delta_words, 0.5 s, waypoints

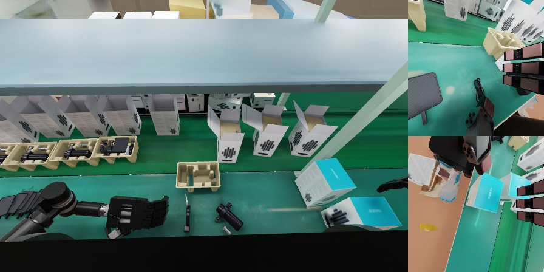R 685 615 139, -86 46 24, 45 44 78, 100, tips -34 87 164, 25 194 214, 20 220 190, 21 239 159. L -240 843 199, 41 76 -51, -76 -2 -65, 77, tips -25 -97 159, -11 -177 185, -16 -200 160, -15 -218 130. Base. Camera 938, 1 79 61, 100 -1 0

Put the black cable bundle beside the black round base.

R right 0 close 1t499500500i500500500m500500500r500500500 L left 6 down 28 away 2 cw 2 close 1t500500500i500499500r501499500 B500500500
